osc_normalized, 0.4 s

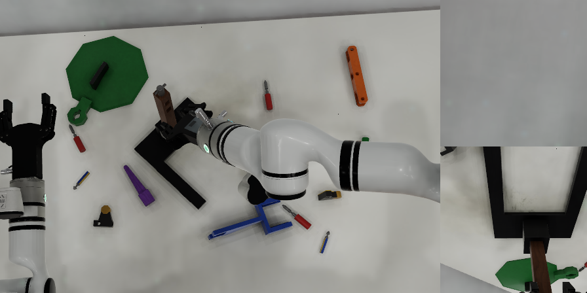R 437 45 147, 49 44 -75, -67 74 1, 30. L 489 300 148, 100 2 -1, 2 -99 14, 62. Camera 111 -3 1038, 29 -3 -96, -9 -100 0

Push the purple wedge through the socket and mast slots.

[-0.236, 0.186, -0.167, -0.034, 0.153, -0.030, 0.13, 0.000, 0.000, 0.000, 0.000, 0.000, 0.000, -1.00]
